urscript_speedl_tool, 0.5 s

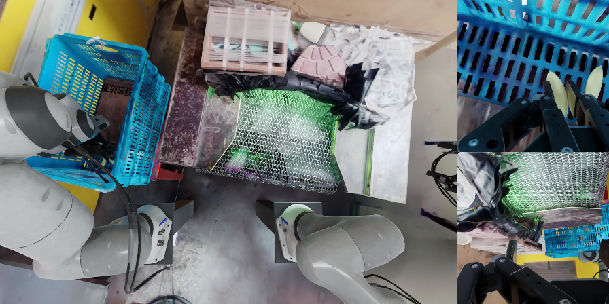R 583 558 66, -69 60 39, -49 0 -87, 88. L -531 934 110, 6 88 -47, -100 3 -6, 20. Camera 867, 2 99 15, 100 -2 0

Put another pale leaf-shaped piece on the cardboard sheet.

speedl(in_tool([0.000, 0.000, 0.000, 0.00, 0.00, 0.00]), a=5) # right
rq_move(0) # right
speedl(in_tool([-0.139, -0.032, -0.057, -0.14, -0.20, 0.27]), a=5) # left
rq_move(255) # left
